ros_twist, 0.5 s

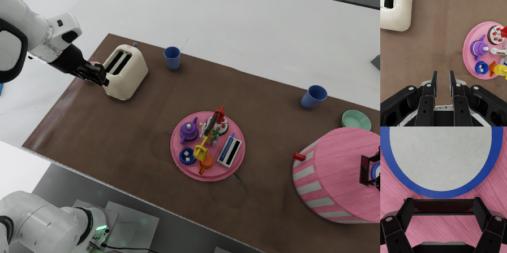R 511 -492 187, 1 0 -100, -100 5 0, 80. L 427 399 346, 25 -22 -94, 6 -97 24, 21. Camera 151 -4 859, 40 16 -90, 36 -93 -1

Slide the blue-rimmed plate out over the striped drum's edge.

right_twist: {linear: {x: 0.000, y: 0.000, z: -0.019}, angular: {x: 0.00, y: 0.00, z: 0.00}}
right_gripper: {position: 0.080}
left_twist: {linear: {x: 0.001, y: 0.000, z: -0.001}, angular: {x: 0.00, y: 0.00, z: 0.00}}
left_gripper: {position: 0.021}
